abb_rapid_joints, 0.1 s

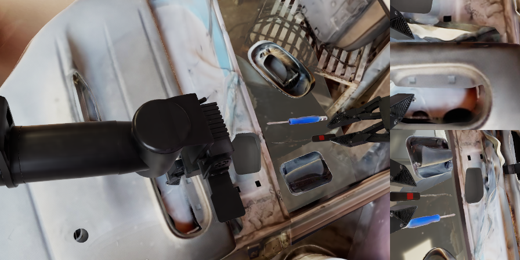R joints -13 -64 27 -65 -26 -23 75, 372 -385 120, 11 73 -68, 99 -15 -1, 29. L joints -82 15 -105 -102 -15 9 -80, 332 -39 140, 2 10 -100, -13 99 9, 83. Camera 156 -4 889, 35 -7 -94, -19 -98 0
T_ROB_R: MoveAbsJ [-12.7,-63.8,27.2,-64.8,-26.2,-23.0,75.2], vmax, fine, tool0;
T_ROB_R: g_MoveTo 29.2;
T_ROB_L: MoveAbsJ [-82.4,15.1,-105.4,-102.3,-15.5,9.0,-80.4], vmax, fine, tool0;
T_ROB_L: g_MoveTo 82.6;

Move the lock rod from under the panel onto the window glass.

T_ROB_R: MoveAbsJ [-9.6,-69.4,25.4,-71.2,-30.4,-20.1,74.4], vmax, fine, tool0;
T_ROB_R: g_MoveTo 33.2;
T_ROB_L: MoveAbsJ [-84.5,15.9,-103.1,-105.2,-13.8,9.9,-82.7], vmax, fine, tool0;
T_ROB_L: g_MoveTo 83.2;
